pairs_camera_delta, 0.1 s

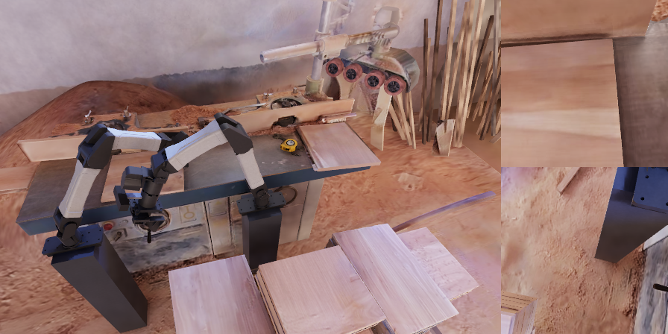R -346 191 986, -43 80 41, -50 -59 63, 74. L -353 3 1312, -20 10 97, 98 -3 21, 73. Camera 927, 0 -72 -69

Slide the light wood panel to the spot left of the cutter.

R: position x=-6 y=+9 z=+5 rotation rx=+0.0 ry=-0.1 rz=+0.1 grip=-1 | L: position x=-40 y=+24 z=+2 rotation rx=-6.5 ry=-2.9 rz=+2.4 grip=-1
